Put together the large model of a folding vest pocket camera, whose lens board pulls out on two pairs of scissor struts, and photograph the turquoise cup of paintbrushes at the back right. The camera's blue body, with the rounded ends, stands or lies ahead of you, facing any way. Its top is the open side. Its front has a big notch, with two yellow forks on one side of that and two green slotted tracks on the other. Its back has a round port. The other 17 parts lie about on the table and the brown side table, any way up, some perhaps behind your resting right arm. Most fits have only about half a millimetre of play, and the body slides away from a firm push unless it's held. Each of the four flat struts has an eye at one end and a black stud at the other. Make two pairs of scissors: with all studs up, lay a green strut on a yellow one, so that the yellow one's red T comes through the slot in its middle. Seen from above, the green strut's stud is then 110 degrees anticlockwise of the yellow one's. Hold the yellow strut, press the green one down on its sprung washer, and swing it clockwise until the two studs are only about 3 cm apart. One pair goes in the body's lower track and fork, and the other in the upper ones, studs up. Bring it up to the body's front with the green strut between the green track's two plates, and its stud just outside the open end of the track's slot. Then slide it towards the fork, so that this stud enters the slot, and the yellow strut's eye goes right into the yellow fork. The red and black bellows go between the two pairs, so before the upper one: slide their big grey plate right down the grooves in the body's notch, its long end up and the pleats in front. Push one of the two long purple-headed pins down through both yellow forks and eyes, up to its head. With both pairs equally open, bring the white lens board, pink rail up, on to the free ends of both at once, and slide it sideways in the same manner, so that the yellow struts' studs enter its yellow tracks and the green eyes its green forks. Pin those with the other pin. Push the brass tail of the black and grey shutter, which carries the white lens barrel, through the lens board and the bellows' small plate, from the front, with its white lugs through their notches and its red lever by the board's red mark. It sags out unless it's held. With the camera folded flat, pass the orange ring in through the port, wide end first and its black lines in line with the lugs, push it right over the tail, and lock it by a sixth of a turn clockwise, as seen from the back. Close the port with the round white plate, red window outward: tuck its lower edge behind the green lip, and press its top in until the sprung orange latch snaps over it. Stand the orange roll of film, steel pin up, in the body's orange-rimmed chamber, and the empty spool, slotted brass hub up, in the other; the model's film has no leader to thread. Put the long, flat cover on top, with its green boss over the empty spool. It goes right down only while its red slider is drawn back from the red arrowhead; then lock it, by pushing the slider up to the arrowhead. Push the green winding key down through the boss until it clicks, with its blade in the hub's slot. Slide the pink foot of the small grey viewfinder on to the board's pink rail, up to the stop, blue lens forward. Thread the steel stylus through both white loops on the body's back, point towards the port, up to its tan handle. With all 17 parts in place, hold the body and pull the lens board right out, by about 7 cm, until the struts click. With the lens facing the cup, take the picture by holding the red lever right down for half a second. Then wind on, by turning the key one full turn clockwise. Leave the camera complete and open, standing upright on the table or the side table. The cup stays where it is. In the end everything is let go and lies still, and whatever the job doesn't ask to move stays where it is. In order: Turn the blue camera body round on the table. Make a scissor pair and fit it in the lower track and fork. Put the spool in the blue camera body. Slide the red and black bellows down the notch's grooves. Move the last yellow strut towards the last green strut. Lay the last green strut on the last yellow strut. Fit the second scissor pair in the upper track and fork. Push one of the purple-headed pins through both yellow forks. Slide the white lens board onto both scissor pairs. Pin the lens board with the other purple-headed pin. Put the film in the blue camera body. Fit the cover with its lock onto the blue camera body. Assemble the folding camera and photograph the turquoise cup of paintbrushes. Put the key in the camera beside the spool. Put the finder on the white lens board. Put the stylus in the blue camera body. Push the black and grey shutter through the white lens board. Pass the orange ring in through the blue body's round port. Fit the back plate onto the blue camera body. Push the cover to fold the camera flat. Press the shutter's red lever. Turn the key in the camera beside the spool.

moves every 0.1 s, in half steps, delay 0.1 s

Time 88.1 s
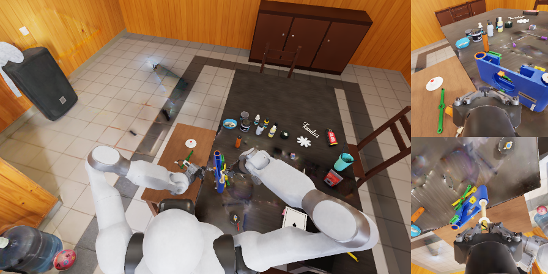C551 R533737383463587533435501424016e593628286 L511772411545561565573517434000e402674358

R502510499
R499516498
R499522498
R500522500
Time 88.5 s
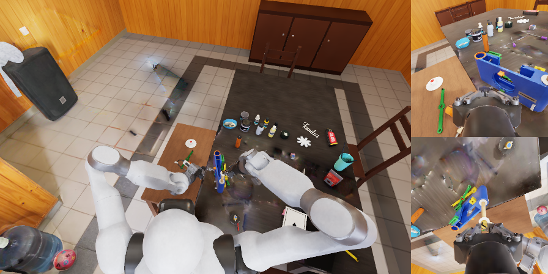C551 R533739383463587533435501424016e592627287 L511772411545561565573517434000e402674358

R500520500
R500520500
R500520500
R500522500
